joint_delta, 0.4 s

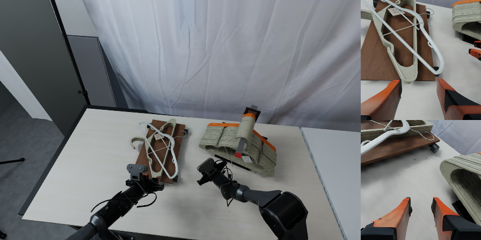R joints 37 104 -41 15 -24 -29, 366 -57 84, 73 38 -57, 61 -74 28, 33. L joints -22 56 -23 16 14 -41, 248 181 151, 70 -27 -66, -14 -96 25, 50. Camera -95 46 946, 66 4 -75, 9 -100 2

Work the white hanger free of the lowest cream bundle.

R496539343318671767501 L500500500500500500499
